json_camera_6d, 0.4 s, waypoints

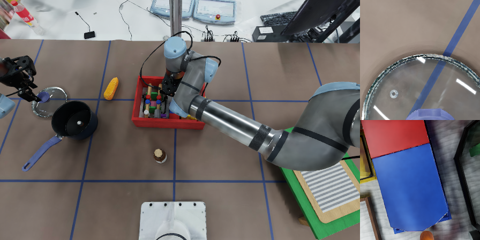R -22 -134 855, -2 36 93, -95 -29 9, 20. L -663 -122 784, -1 36 93, 49 81 -31, 76. Camera 788, 1 -36 -93
{"right": {"position": [-0.022, -0.134, 0.855], "rotation": [-0.305, 0.885, -0.351, -0.952, -0.290, 0.095], "gripper": 0.020}, "left": {"position": [-0.663, -0.122, 0.784], "rotation": [0.871, -0.454, 0.189, 0.491, 0.814, -0.309], "gripper": 0.076}}

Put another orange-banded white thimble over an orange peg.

{"right": {"position": [-0.021, -0.132, 0.862], "rotation": [-0.304, 0.886, -0.350, -0.953, -0.289, 0.095], "gripper": 0.000}, "left": {"position": [-0.663, -0.122, 0.783], "rotation": [0.871, -0.454, 0.190, 0.491, 0.814, -0.309], "gripper": 0.076}}
